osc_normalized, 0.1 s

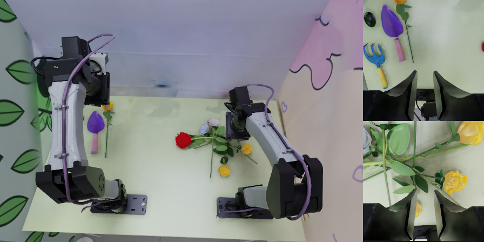R 242 -195 91, 32 -5 -95, -3 -100 4, 28. L 268 269 269, 48 0 -88, 0 -100 0, 26. Camera -157 0 870, 52 1 -86, 3 -100 0

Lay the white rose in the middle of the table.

[-0.022, 0.110, 0.001, 0.022, 0.035, 0.014, 0.26, 0.000, 0.000, 0.000, 0.000, 0.000, 0.000, 0.40]
